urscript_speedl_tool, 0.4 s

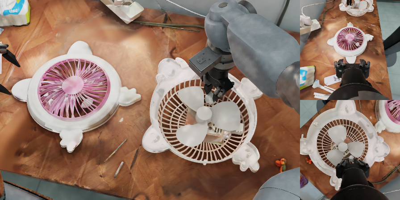R 163 954 536, 0 100 0, -62 0 79, 22. L -360 927 576, 43 90 -4, -11 0 -99, 86. Camera 986, 0 87 48, 100 0 0

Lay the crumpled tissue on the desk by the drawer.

speedl(in_tool([0.000, 0.001, 0.000, 0.00, 0.00, -0.01]), a=5) # right
rq_move(255) # right
speedl(in_tool([0.000, 0.000, 0.000, 0.00, 0.00, 0.00]), a=5) # left
rq_move(40) # left
